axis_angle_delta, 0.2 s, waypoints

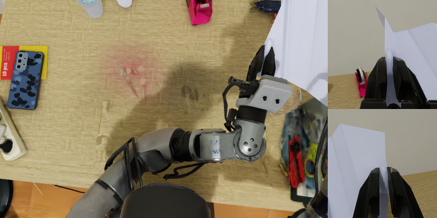R 378 -334 308, 99 -9 7, -8 -99 -14, 9. L 360 -138 341, 99 -12 5, -12 -99 -5, 9. Camera 149 32 844, 16 0 -99, 14 -99 2

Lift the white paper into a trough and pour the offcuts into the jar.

right position: -0.5 0.0 -0.2; rotation: 0.56 -0.83 0.02 1.7; gripper: 0.0
left position: -0.3 0.0 0.0; rotation: 0.36 -0.93 -0.04 1.3; gripper: 0.0
